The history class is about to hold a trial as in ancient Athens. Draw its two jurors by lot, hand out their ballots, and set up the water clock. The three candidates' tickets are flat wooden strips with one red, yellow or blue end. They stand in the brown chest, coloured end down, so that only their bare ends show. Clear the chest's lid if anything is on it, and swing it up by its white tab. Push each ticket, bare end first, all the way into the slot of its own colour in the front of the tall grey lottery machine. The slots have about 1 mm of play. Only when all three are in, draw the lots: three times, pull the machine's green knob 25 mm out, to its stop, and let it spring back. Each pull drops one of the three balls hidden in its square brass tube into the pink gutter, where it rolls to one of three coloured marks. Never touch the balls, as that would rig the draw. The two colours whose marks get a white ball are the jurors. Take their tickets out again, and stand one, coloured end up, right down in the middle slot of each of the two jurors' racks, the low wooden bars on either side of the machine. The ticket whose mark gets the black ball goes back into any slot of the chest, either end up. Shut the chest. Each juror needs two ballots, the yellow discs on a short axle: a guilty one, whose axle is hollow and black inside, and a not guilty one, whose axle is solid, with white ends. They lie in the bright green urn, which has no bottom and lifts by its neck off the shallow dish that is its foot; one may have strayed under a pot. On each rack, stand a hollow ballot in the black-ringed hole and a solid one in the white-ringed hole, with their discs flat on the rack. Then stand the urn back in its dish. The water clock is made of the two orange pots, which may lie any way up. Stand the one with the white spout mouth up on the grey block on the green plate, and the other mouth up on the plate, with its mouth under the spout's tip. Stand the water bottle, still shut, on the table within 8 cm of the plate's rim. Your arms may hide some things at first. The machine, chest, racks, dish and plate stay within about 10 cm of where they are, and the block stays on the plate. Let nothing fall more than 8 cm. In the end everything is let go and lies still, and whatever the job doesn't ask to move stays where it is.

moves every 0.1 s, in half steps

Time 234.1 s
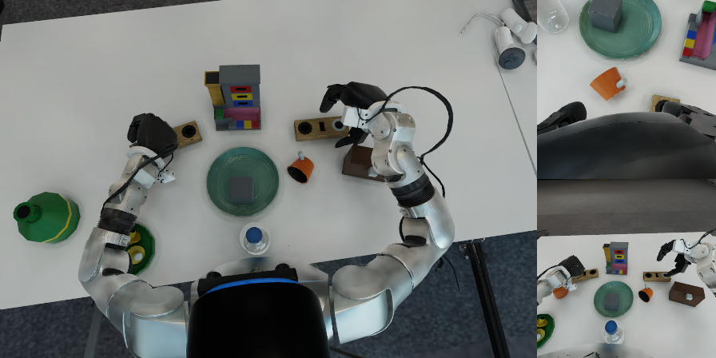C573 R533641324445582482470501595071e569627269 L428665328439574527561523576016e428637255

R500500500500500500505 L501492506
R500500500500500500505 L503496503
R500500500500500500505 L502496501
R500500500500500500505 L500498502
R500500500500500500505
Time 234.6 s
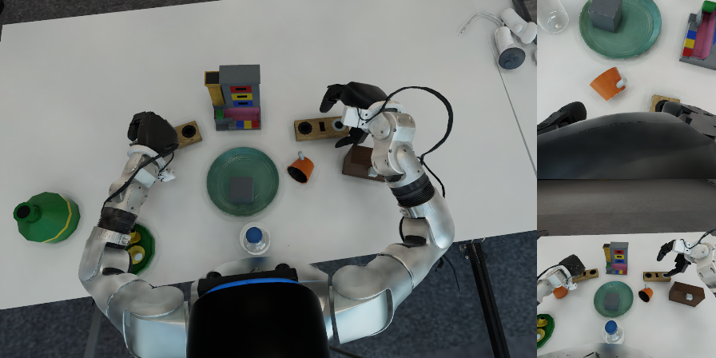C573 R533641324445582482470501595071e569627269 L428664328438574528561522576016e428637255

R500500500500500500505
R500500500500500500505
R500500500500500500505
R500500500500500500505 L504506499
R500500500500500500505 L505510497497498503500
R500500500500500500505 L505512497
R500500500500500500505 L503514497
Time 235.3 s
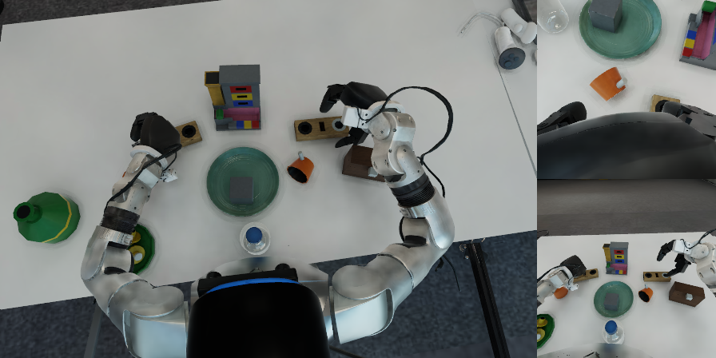C573 R533641324445582482470501595071e569627269 L429665328438573527561524576016e429637255

R500500500500500500505 L503516497
R500500500500500500505 L501516498
R500500500500500500505 L505514497
R500500500500500500505 L507516496
R500500500500500500505 L509514496
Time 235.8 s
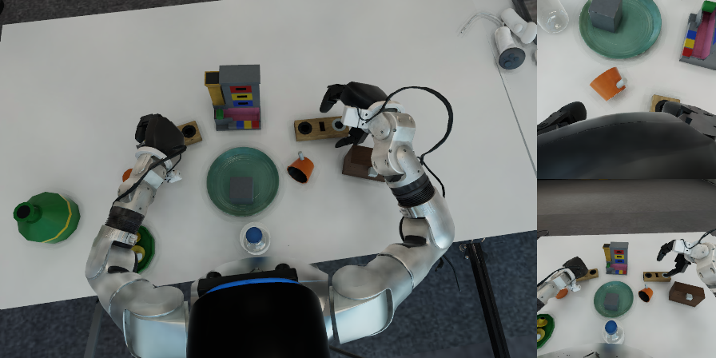C573 R533641324445582482470501595071e569627269 L431667328437573527561523576016e430639256

R500500500500500500505 L511512495
R500500500500500500505 L503512495499500488500
R500500500500500500505 L499512496498500476500
R500500500500500500505 L493512496497500462500e488490493
R500500500500500500505 L486512493495500456500e486488493
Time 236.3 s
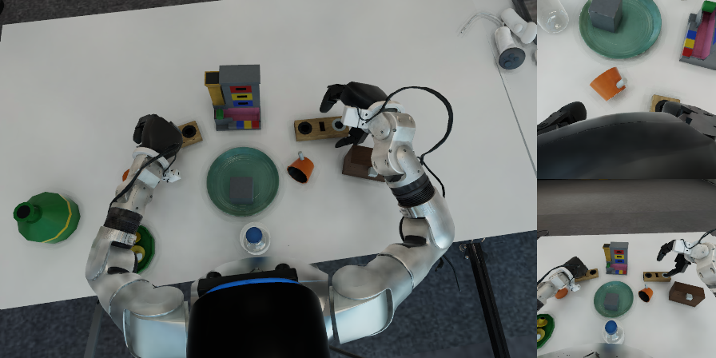C573 R533641324445582482470501595071e569627269 L431669328448581528563515576016e430639255

R500500500500500500505 L486512495498500457500
R500500500500500500505 L489510497498500459500
R500500500500500500505 L491514496500498473500
R500500500500500500505 L495516495499498486500
R500500500500500500505 L497516497499498494500
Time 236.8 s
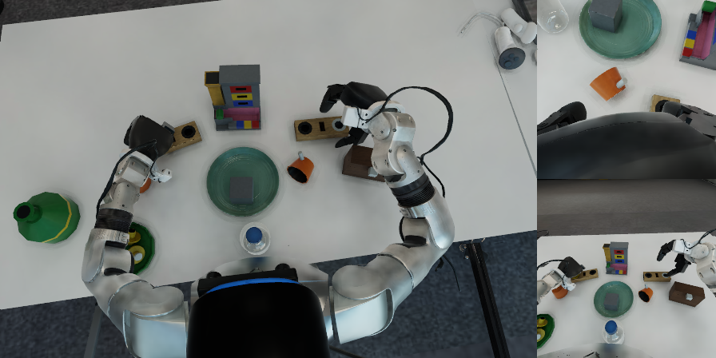C573 R533641324445582482470501595071e569627269 L429671328465589528565502576016e429638255

R500500500500500500505 L497512497
R500500500500500500505 L497508497
R500500500500500500505 L499508494
R500500500500500500505 L499508494
R500500500500500500505 L499508496
R500500500500500500505 L499508496
R500500500500500500505 L499508494
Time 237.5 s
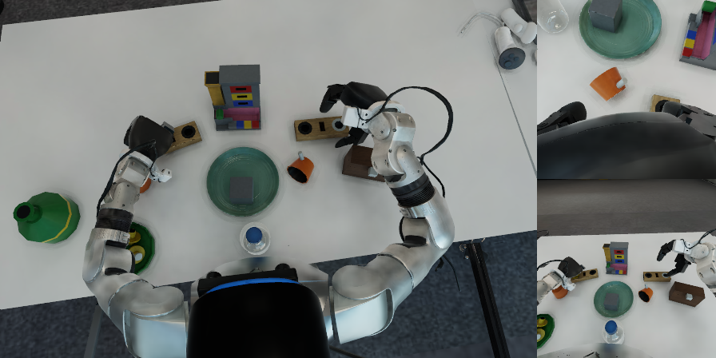C573 R533641324445582482470501595071e569627269 L429671329465589528565501576016e429638255

R500500500500500500505 L499506496
R500500500500500500505 L499506496
R500500500500500500505 L499506496
R500500500500500500505 L499506496
R500500500500500500505 L499506496498500500521
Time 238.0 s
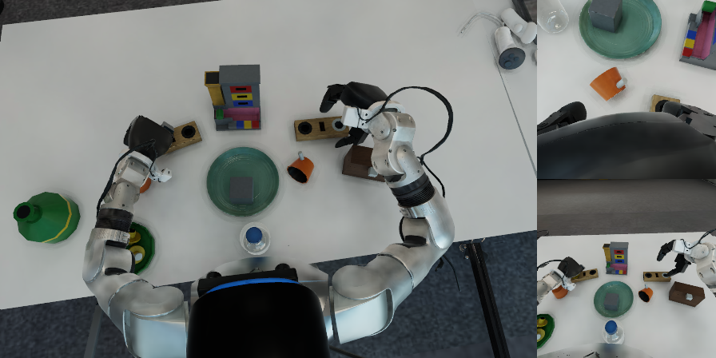C573 R533641324445582482470501595071e569627269 L429671329466590528564501576016e429638255

R500500500500500500505 L499504496498500500521
R500500500500500500505 L499504496498500500514
R500500500500500500505 L499504496498500500511
R500500500500500500505 L499504496498500500509
R500500500500500500505 L499504496498500500508
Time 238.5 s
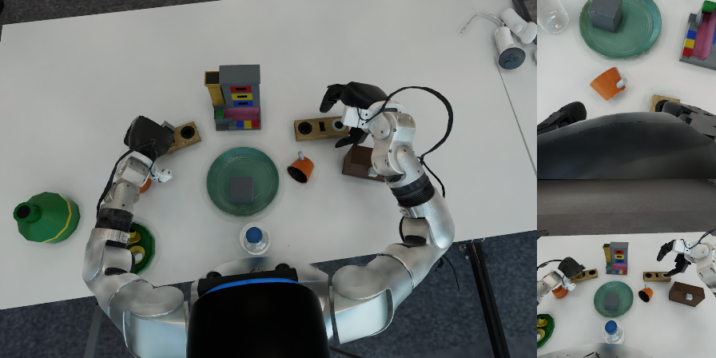C573 R533641324445582482470501595071e569627269 L429671328466590528565500576024e429638255

R500500500500500500505 L499504496498500500508
R500500500500500500505 L497504497498500500507
R500500500500500500505 L501492496498500500507
R500500500500500500505 L502480493498500500507
R500500500500500500505 L507468494500500500507
R500500500500500500505 L510456500504502499506
R500500500500500500505 L510460508508502498506
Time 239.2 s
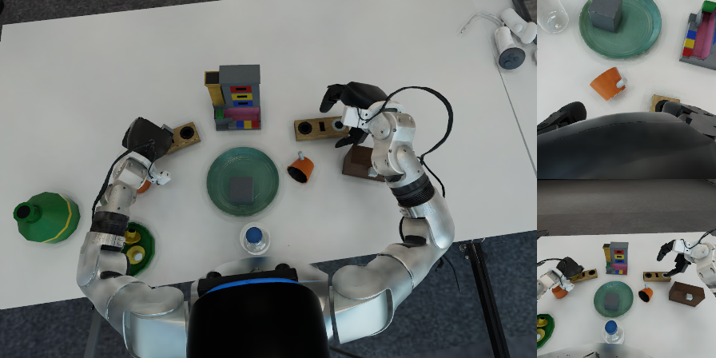C573 R533641324445582482470501595071e569627269 L429669326465591523564506577027e427637252

R500500500500500500505 L509470510510502498505
R500500500500500500505 L503466479513492486505
R500500500500500500505 L499456447515480478505
R500500500500500500505 L498442426519472469505
R500500500500500500505 L502432425524470465505
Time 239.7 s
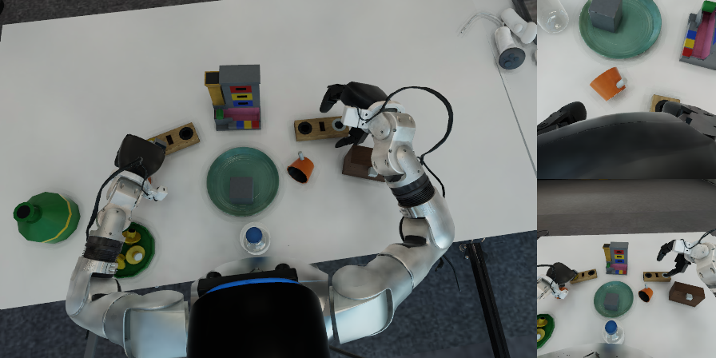C573 R533641324445582482470501595071e569627269 L428667312474595519554498584027e425638240

R500500500500500500505 L496432419529462458505
R500500500500500500505 L492438411532454453505
R500500500500500500505 L485444407533446449505
R500500500500500500505 L478448404533444449505
R500500500500500500505 L473456406533442449505
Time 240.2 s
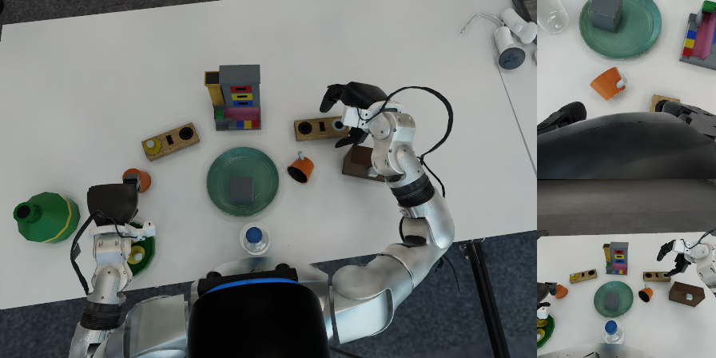C573 R533641324445582482470501595071e569627269 L426662287502597525511475596028e430638214

R500500500500500500505 L471464408533442451505
R500500500500500500505 L472474410531442451505
R500500500500500500505 L472480410529442450505
R500500500500500500505 L470488413527442450500
R500500500500500500505 L471496415524444449500
